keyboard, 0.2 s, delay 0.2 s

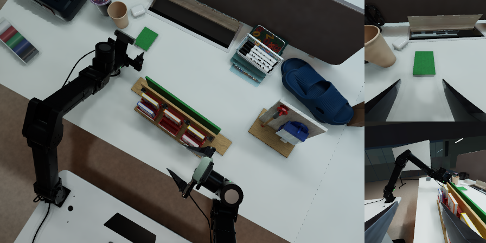R -15 907 73, -84 -7 53, 53 11 84, 82. L -188 1078 503, 44 56 70, 85 1 -53, 83. Camera 1126, 0 98 20, 100 0 0

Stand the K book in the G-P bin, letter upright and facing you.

L> d2 f4 w1
